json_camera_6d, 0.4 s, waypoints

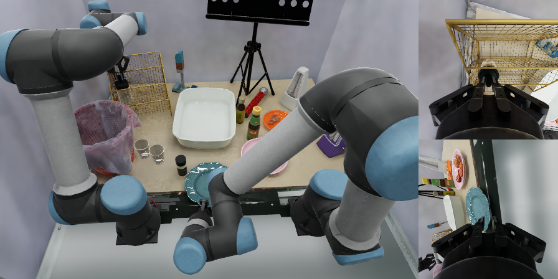R -14 242 861, 11 -8 99, -9 99 9, 22. L -408 -288 1152, 4 76 65, 97 -18 15, 15. Camera 867, -1 -67 -75
{"right": {"position": [-0.014, 0.242, 0.861], "rotation": [0.989, 0.104, -0.102, -0.094, 0.991, 0.093], "gripper": 0.022}, "left": {"position": [-0.408, -0.288, 1.152], "rotation": [-0.234, -0.624, 0.746, 0.971, -0.181, 0.153], "gripper": 0.015}}

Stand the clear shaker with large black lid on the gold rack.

{"right": {"position": [-0.014, 0.242, 0.861], "rotation": [0.989, 0.103, -0.102, -0.094, 0.991, 0.093], "gripper": 0.022}, "left": {"position": [-0.408, -0.280, 1.162], "rotation": [-0.236, -0.622, 0.746, 0.971, -0.182, 0.155], "gripper": 0.029}}
